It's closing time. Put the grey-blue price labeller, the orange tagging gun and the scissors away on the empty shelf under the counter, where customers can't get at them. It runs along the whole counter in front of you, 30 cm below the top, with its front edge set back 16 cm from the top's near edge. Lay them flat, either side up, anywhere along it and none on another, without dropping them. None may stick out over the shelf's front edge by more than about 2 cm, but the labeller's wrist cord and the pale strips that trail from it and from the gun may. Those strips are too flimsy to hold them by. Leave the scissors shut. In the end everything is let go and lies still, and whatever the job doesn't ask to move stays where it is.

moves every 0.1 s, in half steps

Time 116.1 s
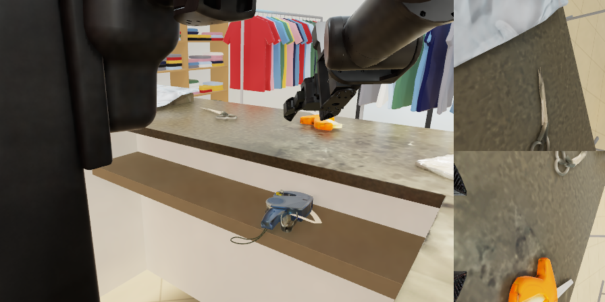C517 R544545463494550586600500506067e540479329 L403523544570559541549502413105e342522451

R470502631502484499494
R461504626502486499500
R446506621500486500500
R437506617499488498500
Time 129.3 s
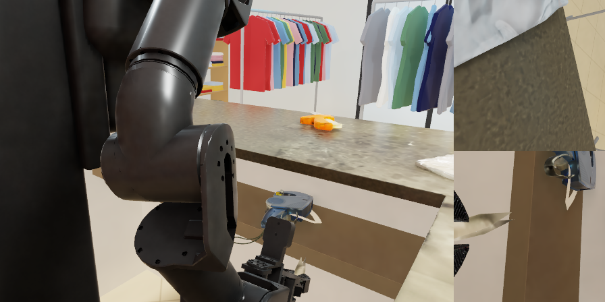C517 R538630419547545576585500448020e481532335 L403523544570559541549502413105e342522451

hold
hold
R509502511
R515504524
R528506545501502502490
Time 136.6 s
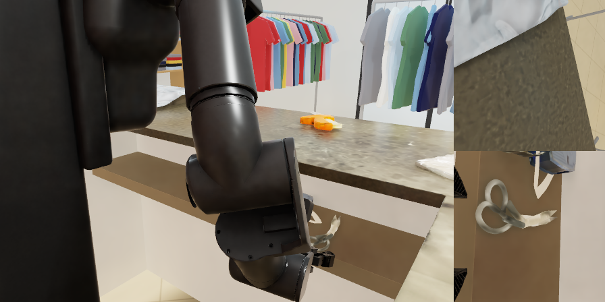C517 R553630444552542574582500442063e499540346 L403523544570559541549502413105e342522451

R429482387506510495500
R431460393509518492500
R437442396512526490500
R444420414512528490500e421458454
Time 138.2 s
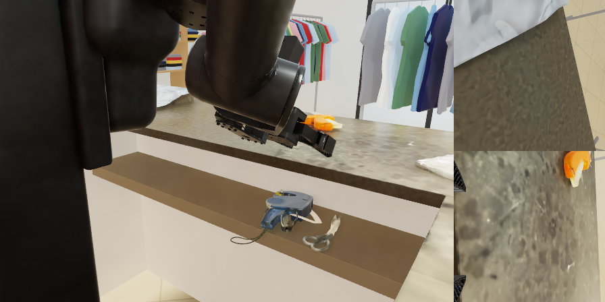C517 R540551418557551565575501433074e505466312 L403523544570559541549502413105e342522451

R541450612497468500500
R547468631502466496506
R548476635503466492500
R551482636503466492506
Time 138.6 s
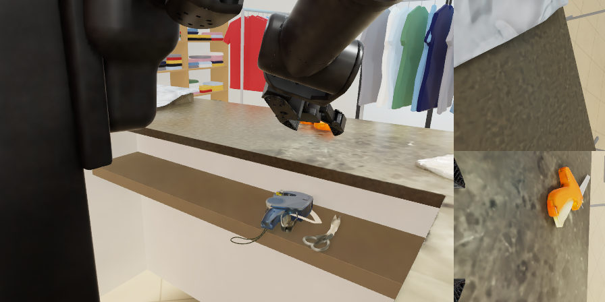C517 R548548442541553575587502452080e525472318 L403523544570559541549502413105e342522451

R551486633503468495500
R555486632503468495505
R554488630503468495500
R556488629503470495505
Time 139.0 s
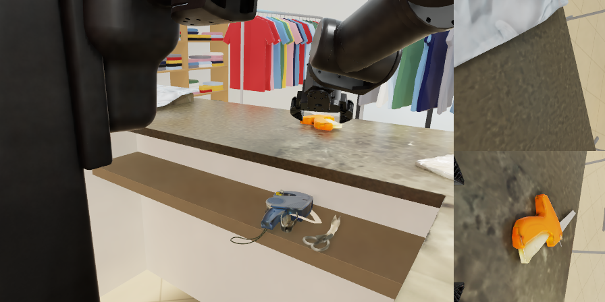C517 R556547464525552582595501470084e545479333 L403523544570559541549502413105e342522451

R554492627502470496500
R552494622502472496506
R551494617503474497500
R544494597502478499500
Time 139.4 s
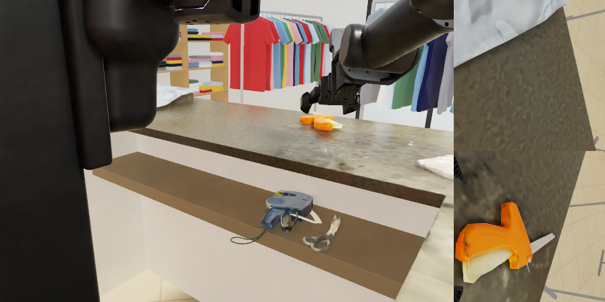C517 R565547491505551586600501494090e560480356 L403523544570559541549502413105e342522451

R539494580500484497500
R527496553500490497500
R519496537502492499500
R510496518
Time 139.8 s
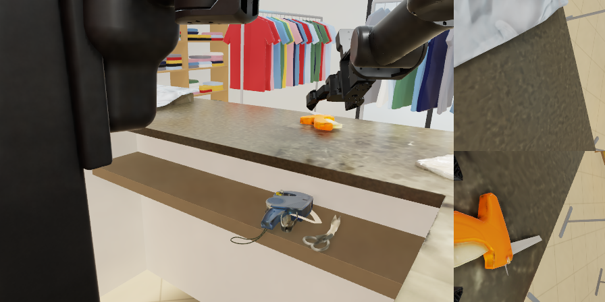C517 R569547500499551586600501501091e563480366 L403523544570559541549502413105e342522451

R507496508
R501496502
R501496502
R501496502
R501496502
R501496502
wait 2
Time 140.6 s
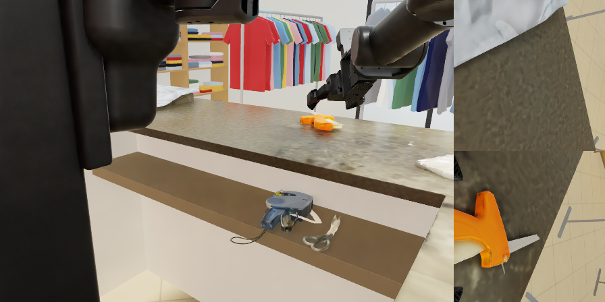C517 R570547501499550586600500501091e564480367 L403523544570559541549502413105e342522451

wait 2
R503508516
R505516530
R502526543
R505532549
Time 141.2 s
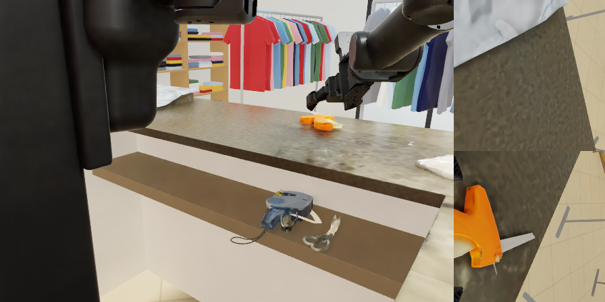C517 R570549508499550587600500502091e565482374 L403523544570559541549502413105e342522451

R502538548498502501500
R504544544
R502546530
R500546518
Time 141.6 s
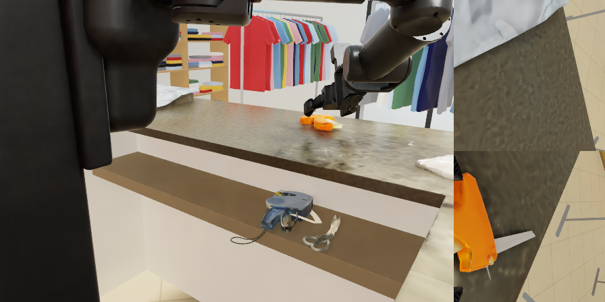C517 R571556516499550587600500501091e565485383 L403523544570559541549502413105e342522451

R499536508
R498526504
R501514502500500500460
R499510498500500500460
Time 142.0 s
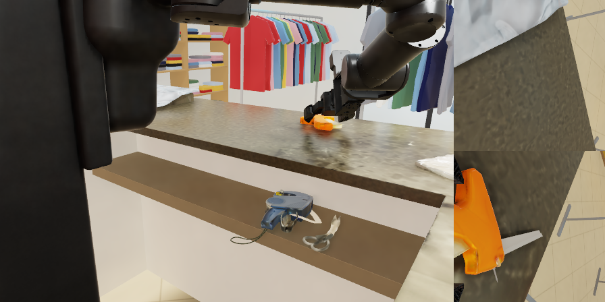C517 R571560517499550587600500501077e565487386 L403523544570559541549502413105e342522451

R499506498500500500460
R499506498497502500460
R499508496497502500460
R499508496498500501460
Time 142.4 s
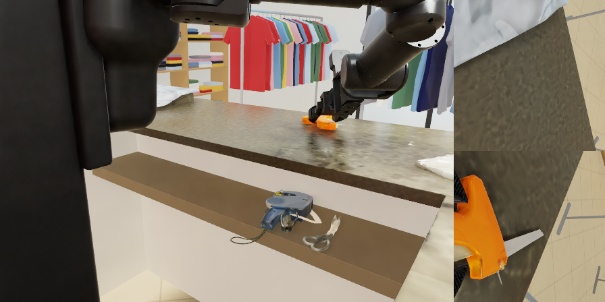C517 R571559517500549587600500500054e565487386 L403523544570559541549502413105e342522451

R497508497498500501460
R499508496497500500460
R499492493
R499478493
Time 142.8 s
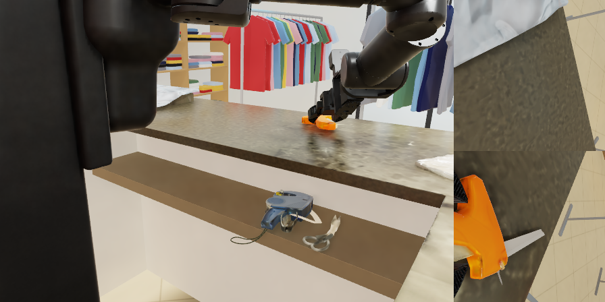C517 R571559516499551586600500501054e565486385 L403523544570559541549502413105e342522451

R497448484
R495420478
R498436489
R500464503
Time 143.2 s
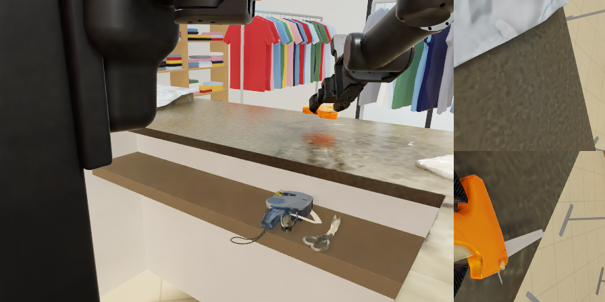C517 R570551513500551586600500501054e565482379 L403523544570559541549502413105e342522451

R500488506
R501490504
R501490504
R501490504
R501490504
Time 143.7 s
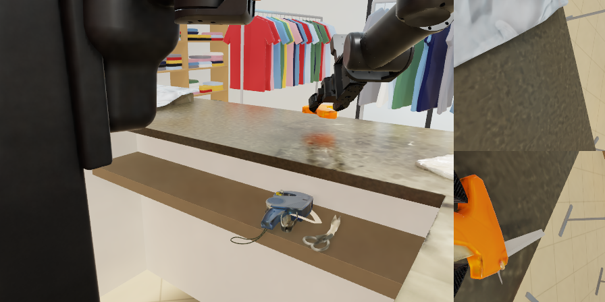C517 R570550513499551586600500501054e565482379 L403523544570559541549502413105e342522451

R501492504
R501494502
hold
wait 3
R491500484500502500490
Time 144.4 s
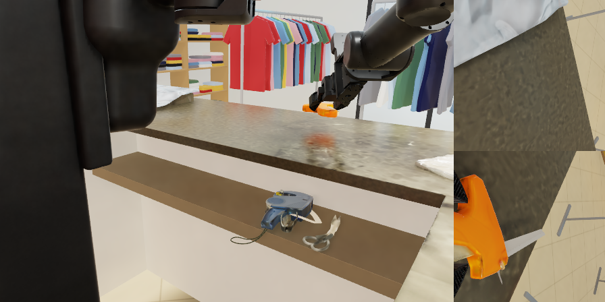C517 R570549513500550586600500500054e565481378 L403523544570559541549502413105e342522451

R484500466
R475502440500504500490
R469504421500508500490
R455506399500508500490
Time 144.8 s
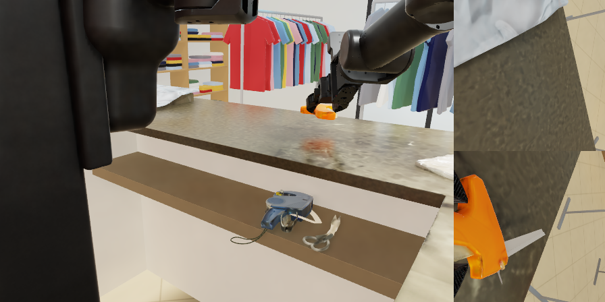C517 R565549500504550587600499496054e563481366 L403523544570559541549502413105e342522451

R446504385498508501490
R444506377500510503490
R444506377500510503490
R444508377500510503490
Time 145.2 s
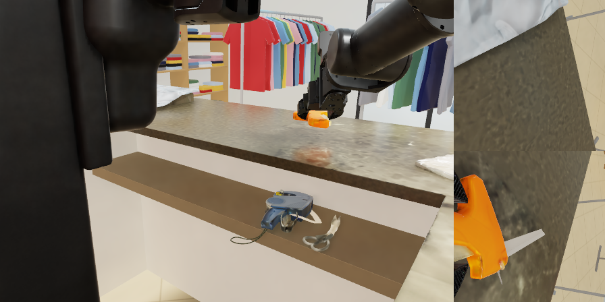C517 R555549476510549586599499489054e552480343 L403523544570559541549502413105e342522451

R445506378498510501490
R444506377498510501490
R444506377497510503490
R444508377498512504490
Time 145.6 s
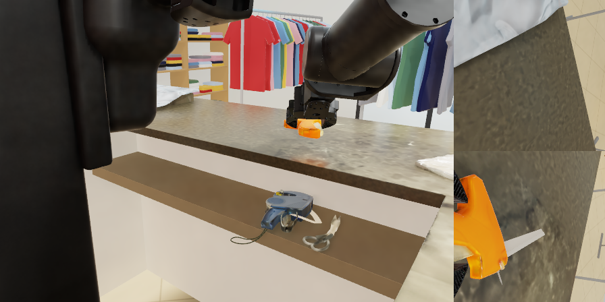C517 R545548452516549586598499482054e531476322 L403523544570559541549502413105e342522451

R445506378500512503490
R444510374498512504490
R446510373497514505490e347418466
R446512373497514505490e358412488
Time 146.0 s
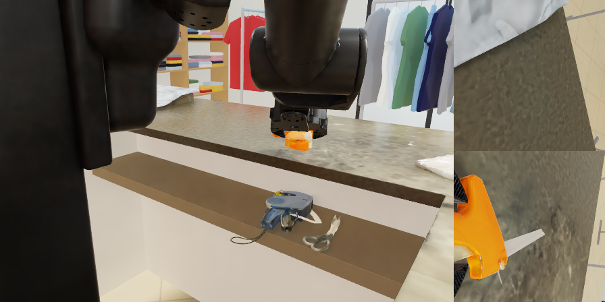C517 R535548429522548585597499475054e502463312 L403523544570559541549502413105e342522451

R447510374498514504490
R449518370495514504490
R450522369495516504490
R456554385495518504490
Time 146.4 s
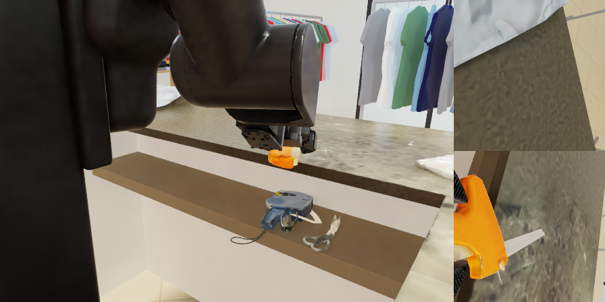C517 R525550405529549582594499467054e482452313 L403523544570559541549502413105e342522451

R461586399495518504490
R475610440500518503490
R488626471500516503490
R496632495501514502490
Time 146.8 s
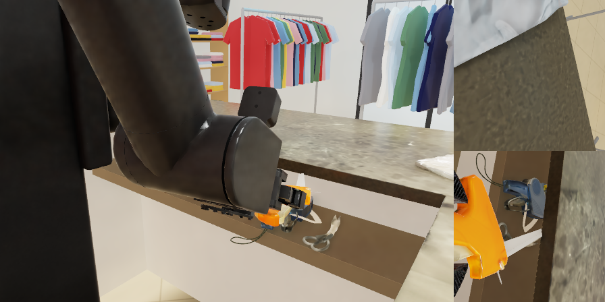C517 R521572393538550578590500456054e474469312 L403523544570559541549502413105e342522451

R500632500500514500490
R504632505501516502490
R507632508501516502490
R520630517500516500490
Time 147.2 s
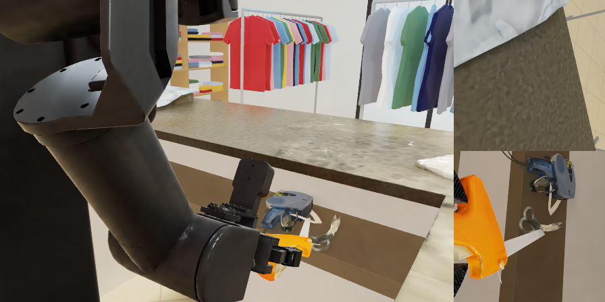C517 R523598393546550573584500446054e470495315 L403523544570559541549502413105e342522451

R533624527500518500490
R556610541502518499490
R570600551503520500490e533610551
R582580559503520500490e546594547
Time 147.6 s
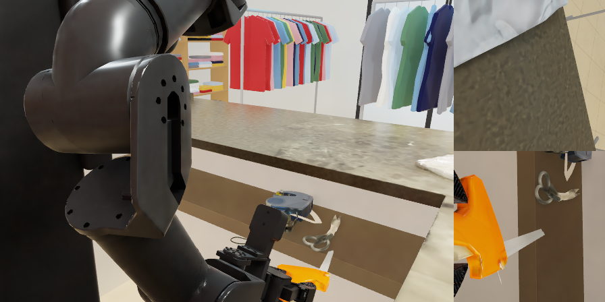C517 R535620400557550566576500434054e471517324 L403523544570559541549502413105e342522451

R580566566500516500490
R571546558500512500490
R559536547501512502490
R540526529500508500490
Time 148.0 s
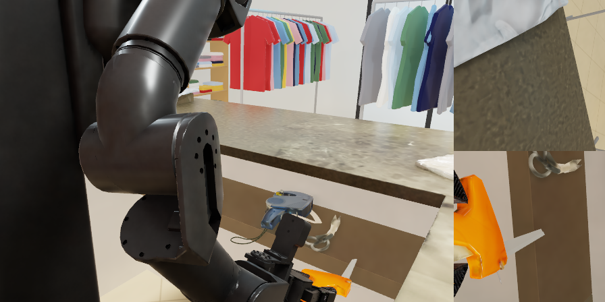C517 R549629410562550560569500428054e477529332 L403523544570559541549502413105e342522451

R525518520500504500490e530520514
R509510508e525506502
R498504507
R494504502
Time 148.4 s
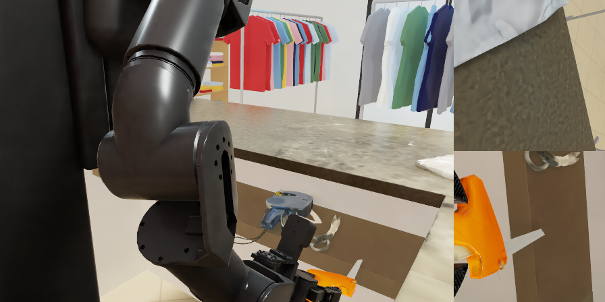C517 R551630412563550559568500427054e480531334 L403523544570559541549502413105e342522451

R496502501
R496502501
R494504500
R496502498
hold
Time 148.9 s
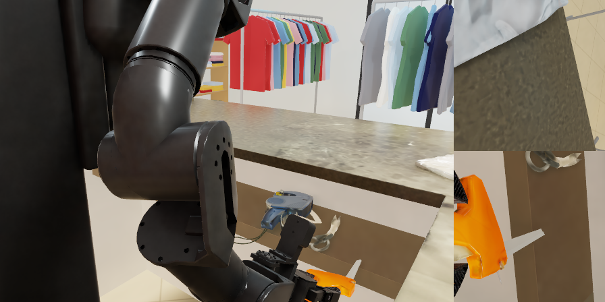C517 R551630412563550559568500427054e480532334 L403523544570559541549502413105e342522451

hold
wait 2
R509502511
R521504521
R540506537
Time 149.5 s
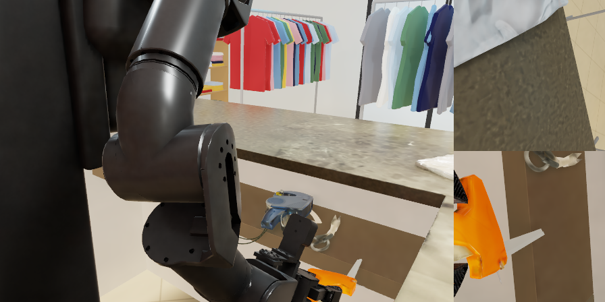C517 R553631414563550559569500427054e482533335 L403523544570559541549502413105e342522451

R552508548
R562506560
R567504566e550530536
R572500568e554528538
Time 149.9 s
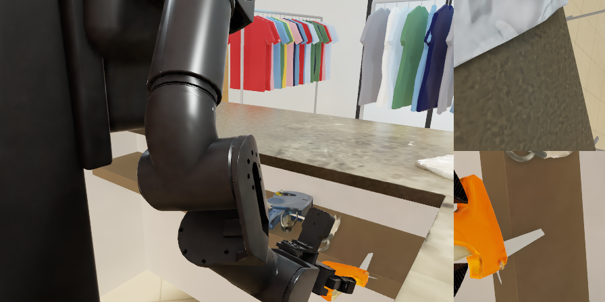C517 R565633425563551559568500427054e489538342 L403523544570559541549502413105e342522451

R570498569
R570498569
R572498568
R572496568
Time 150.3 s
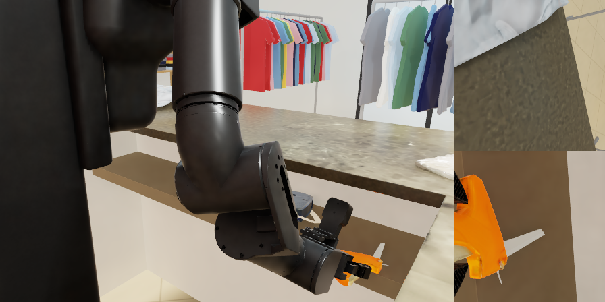C517 R578633438563551559569500427054e498543351 L403523544570559541549502413105e342522451

R572496568
R569496565
R566498564
R558498558
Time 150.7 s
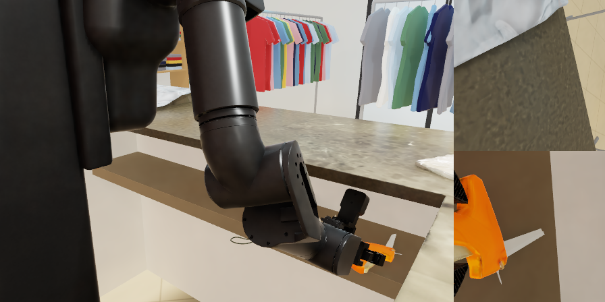C517 R591633450563550559569500427054e506546362 L403523544570559541549502413105e342522451

R554498554
R543502544
R537506540
R526512530
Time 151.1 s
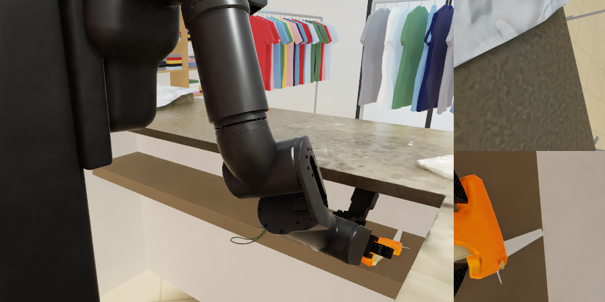C517 R599634458563550559568500427054e512548373 L403523544570559541549502413105e342522451

R521516521
R512516514
R508512509
R500512503498500501540
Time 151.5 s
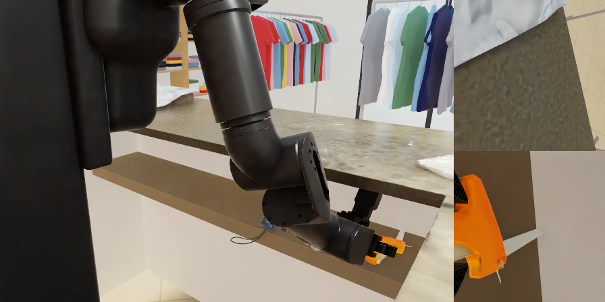C517 R602635461564549560568500427055e514548379 L403523544570559541549502413105e342522451

R494512500497500503540
R493510498497500503539
R496504501500500500521
R497502500500500500508
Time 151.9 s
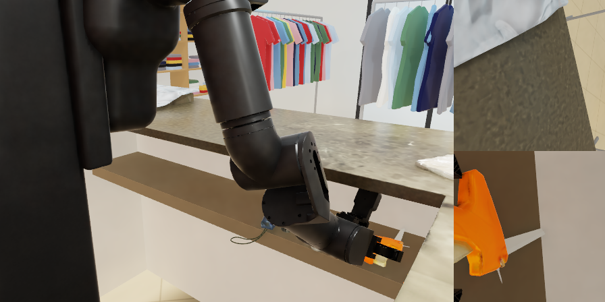C517 R602637461563550559568500427094e514548379 L403523544570559541549502413105e342522451

R497504500e507498496
hold
hold
hold
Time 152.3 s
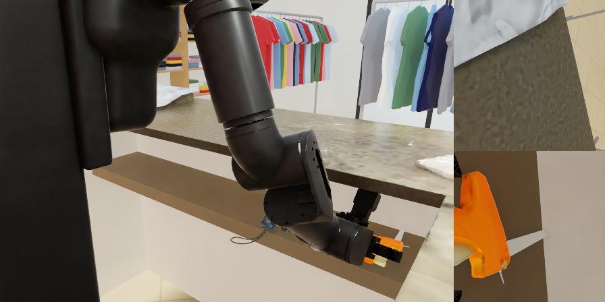C517 R601637461563550559568500427095e515547379 L403523544570559541549502413105e342522451

hold
hold
hold
hold
hold
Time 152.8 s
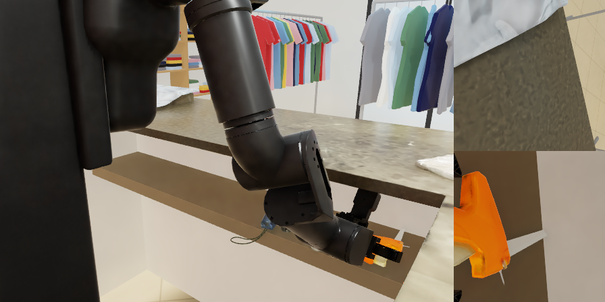C517 R601637461563550559568500427095e515547378 L403523544570559541549502413105e342522451

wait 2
R491492492502500499500
R483486483
R465482469503500497500
R458478460505500496500
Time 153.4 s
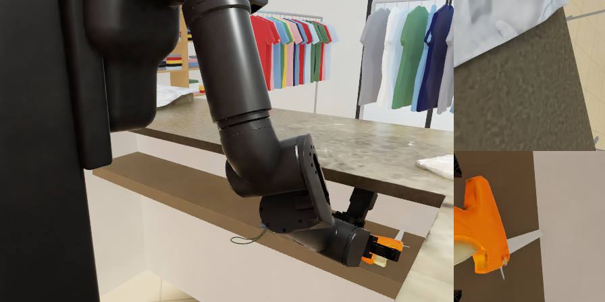C517 R597633457564548560568500427095e512547371 L403523544570559541549502413105e342522451

R439488444503498497500
R428496435502496499500
R418502426500494500500
R415502423500494500500
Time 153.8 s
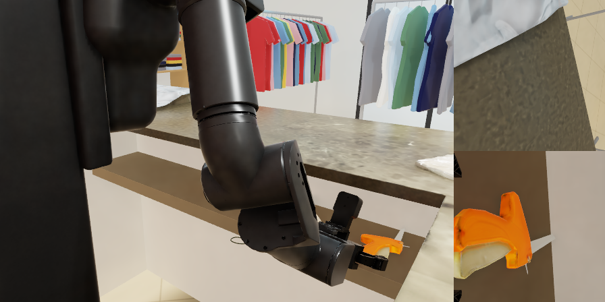C517 R584632445563546563570500429095e504545356 L403523544570559541549502413105e342522451

R414502418500494500500
R412504420500492500500
R412500423498490501500
R411498424498490501500
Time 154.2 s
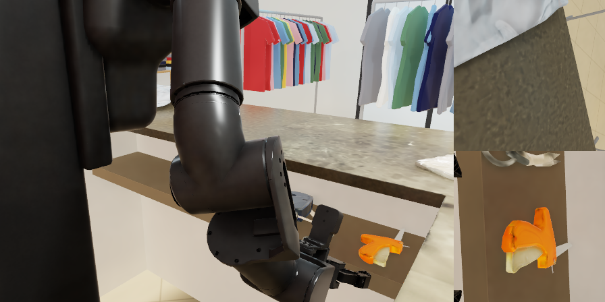C517 R569632432560546566573501432095e496540345 L403523544570559541549502413105e342522451

R409490428498488501500
R406488431498486501500
R408482436498484501500
R411484439497484503500
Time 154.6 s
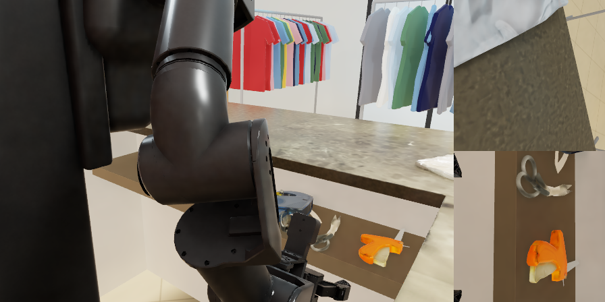C517 R552628418554546571579500439095e491532334 L403523544570559541549502413105e342522451

R426486450497486503500
R438488458498488501500
R457490474500492500500
R470496481498494501500
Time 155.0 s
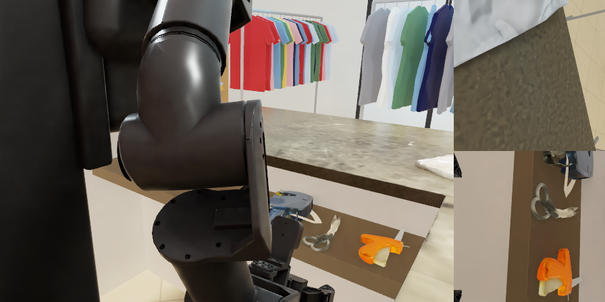C517 R539626410548547574584500446095e488526327 L403523544570559541549502413105e342522451

R484498490
R493498498
hold
hold
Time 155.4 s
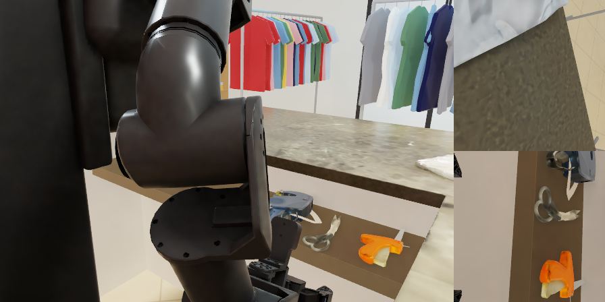C517 R538626409547547574584501446095e488525327 L403523544570559541549502413105e342522451

hold
hold
hold
hold
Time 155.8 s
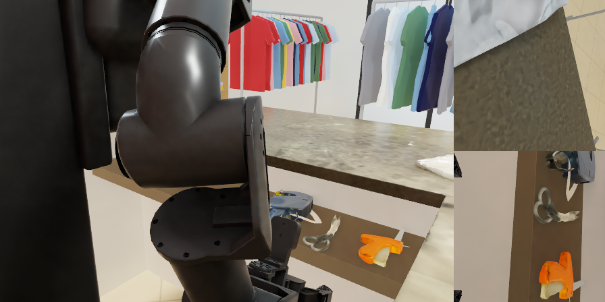C517 R538625409547547575584501447095e488525327 L403523544570559541549502413105e342522451

hold
hold
hold
hold
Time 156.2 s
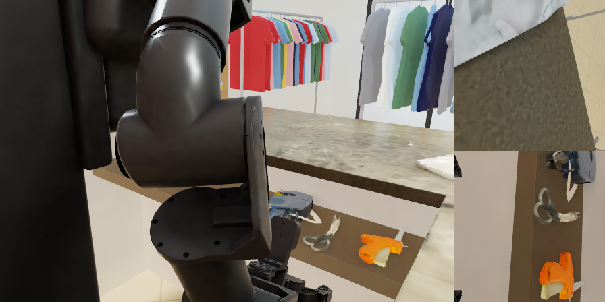C517 R538625409547547575585501447095e488525327 L403523544570559541549502413105e342522451

hold
hold
hold
hold
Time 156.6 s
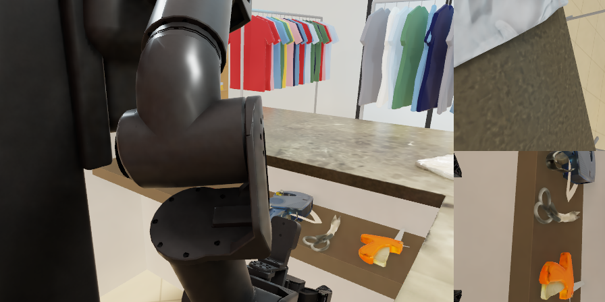C517 R538625409547547575585501447095e488525327 L403523544570559541549502413105e342522451

done
